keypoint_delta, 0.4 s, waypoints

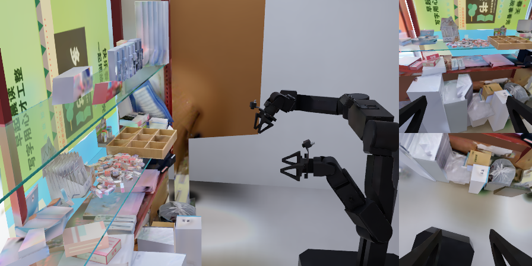R 283 655 1853, -51 85 -9, -18 0 98, 59. L 332 664 1451, -97 9 24, 24 0 97, 99. Base. Camera 806, 0 34 94, 100 0 0

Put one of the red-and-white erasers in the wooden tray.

R500500500501500495499500504 L500500500500500500500500500 B519505500
